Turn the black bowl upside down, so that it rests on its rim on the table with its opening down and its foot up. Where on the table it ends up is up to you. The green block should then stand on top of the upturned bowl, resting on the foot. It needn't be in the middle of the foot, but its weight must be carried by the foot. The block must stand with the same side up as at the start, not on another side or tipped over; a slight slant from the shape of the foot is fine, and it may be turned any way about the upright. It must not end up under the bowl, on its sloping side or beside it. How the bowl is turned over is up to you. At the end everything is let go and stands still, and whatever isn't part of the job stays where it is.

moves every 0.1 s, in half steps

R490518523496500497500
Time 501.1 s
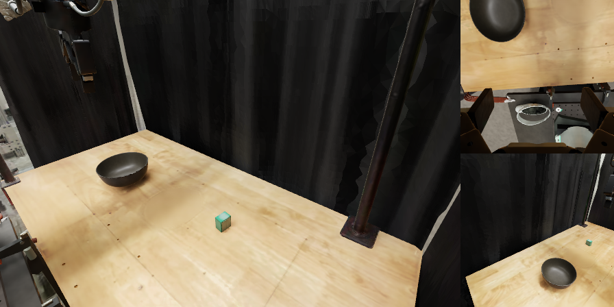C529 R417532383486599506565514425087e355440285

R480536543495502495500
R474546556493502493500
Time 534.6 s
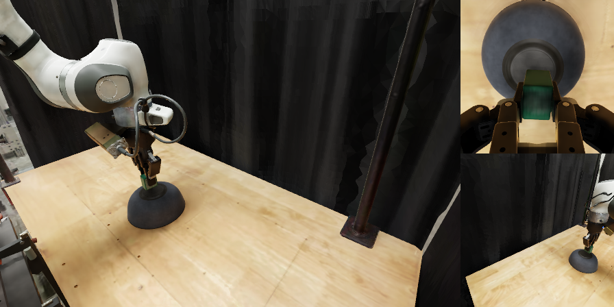C529 R441596383499600498572499431028e396452310

R500528522
R504528523e517516521
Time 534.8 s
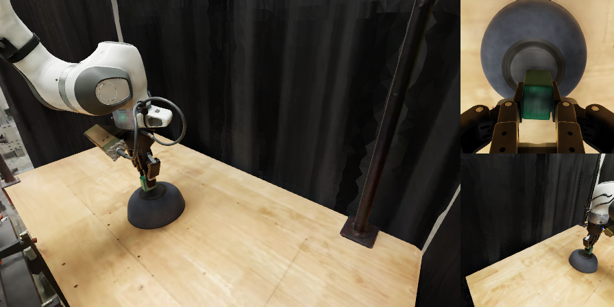C529 R440597383499600498572499431028e396453311

R506530523e518518523
R506530523
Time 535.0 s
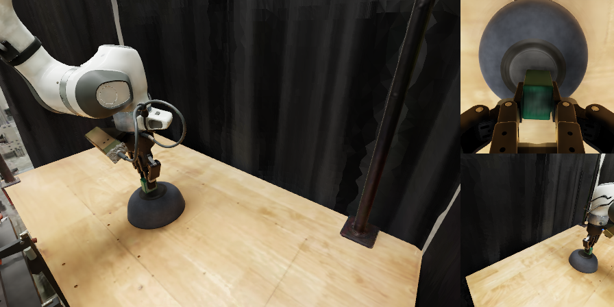C529 R440599383499600498572499431028e396453312

R504526523
R506520523
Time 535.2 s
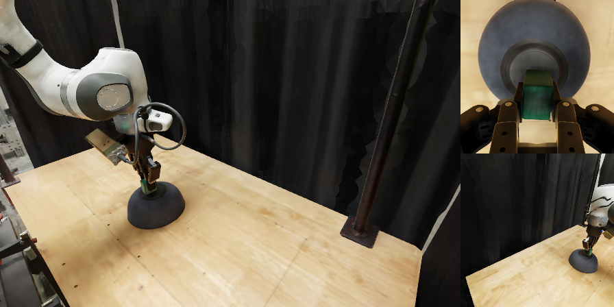C529 R440600383499600498572499431028e397454312

R506516521
R508512522
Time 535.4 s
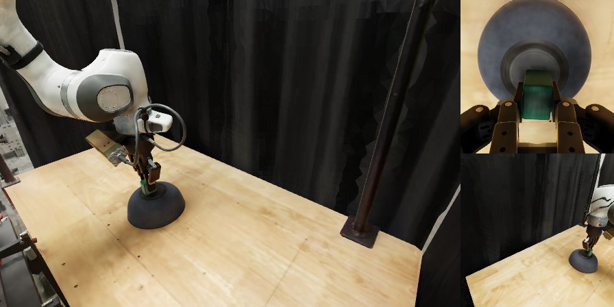C529 R440600383499600498572499431028e397454313

R508510524
R508510524
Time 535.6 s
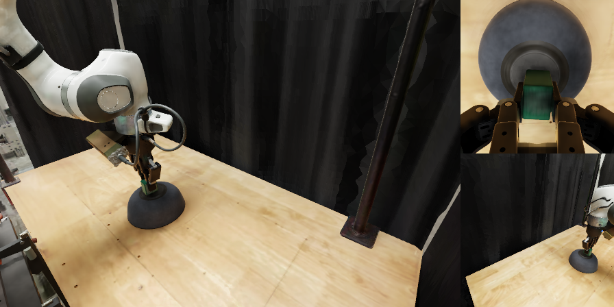C529 R440601384500600499572500431028e397454313

R507510519
R505508515
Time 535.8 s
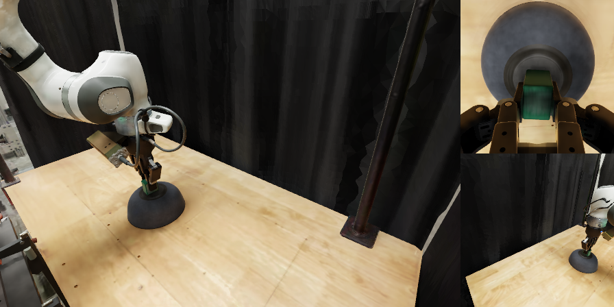C529 R440601385500600500572500431028e398455313

R506506511
R507502507
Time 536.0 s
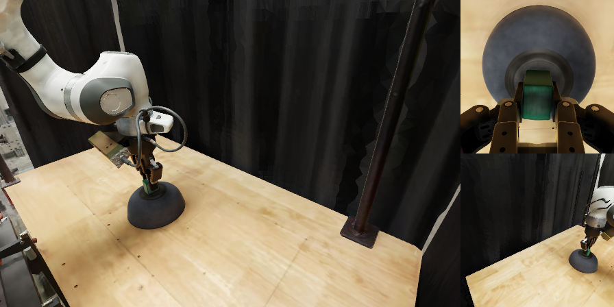C529 R441602386500600500572500431028e398455314

R504502503
hold
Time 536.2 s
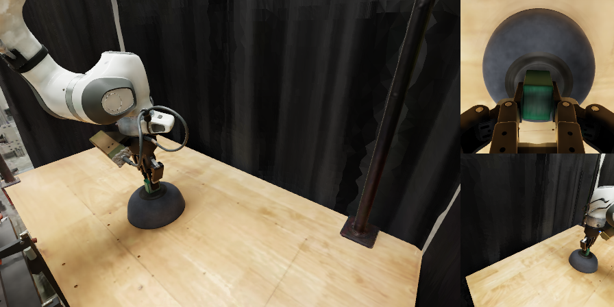C529 R441602386500600501572500431028e399455314

hold
R496502497
R496502497
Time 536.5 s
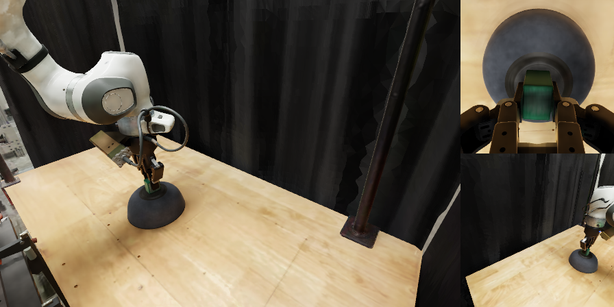C529 R441602386500600501572500431028e399455314

R496502497498500502530
R496502497498500502530
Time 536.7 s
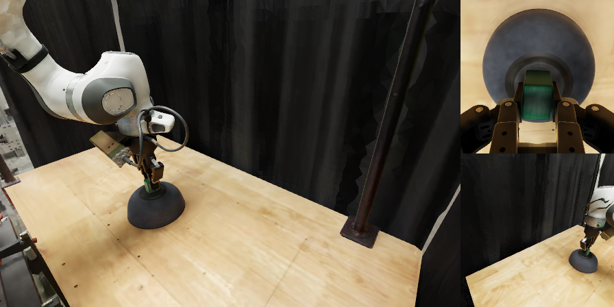C529 R441602386500600501572500431028e399455314

R496502497498500502530
R498500498498500500521
